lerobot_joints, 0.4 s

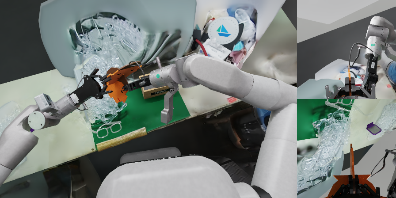R joints 77 40 -69 -111 -33 -36 43, 393 59 298, 23 72 -66, -49 67 56, 4. L joints -49 78 69 -111 -70 -38 -32, 395 114 378, 33 -90 29, -87 -41 -27, 4. Camera 119 20 844, 37 -5 -93, -15 -99 0
{"right_j1.pos": 76.8, "right_j2.pos": 40.3, "right_j3.pos": -69.4, "right_j4.pos": -111.1, "right_j5.pos": -33.4, "right_j6.pos": -36.1, "right_j7.pos": 43.2, "right_grip.pos": 5, "left_j1.pos": -49.1, "left_j2.pos": 78.2, "left_j3.pos": 69.1, "left_j4.pos": -111.3, "left_j5.pos": -70.2, "left_j6.pos": -37.9, "left_j7.pos": -31.7, "left_grip.pos": 5}

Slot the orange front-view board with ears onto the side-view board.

{"right_j1.pos": 76.8, "right_j2.pos": 40.3, "right_j3.pos": -69.4, "right_j4.pos": -111.1, "right_j5.pos": -33.4, "right_j6.pos": -36.1, "right_j7.pos": 43.2, "right_grip.pos": 0, "left_j1.pos": -47.8, "left_j2.pos": 78.5, "left_j3.pos": 69.9, "left_j4.pos": -109.5, "left_j5.pos": -70.5, "left_j6.pos": -40.5, "left_j7.pos": -33.5, "left_grip.pos": 0}
